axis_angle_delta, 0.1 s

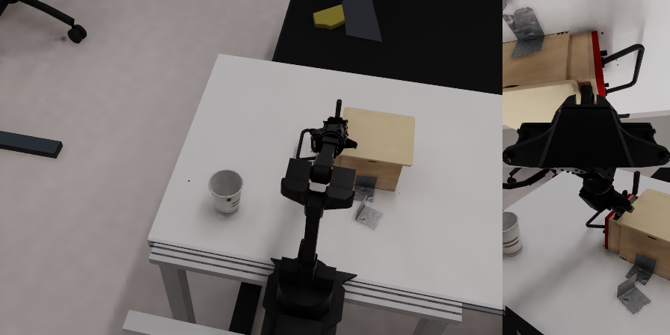R 330 -10 129, 57 -8 -82, 18 98 3, 22. Camera -529 -17 1118, 60 13 -79, 21 -98 -1

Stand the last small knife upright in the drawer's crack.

position: -2.5 0.5 3.3; rotation: -0.06 0.16 0.99 0.9; gripper: 2.5
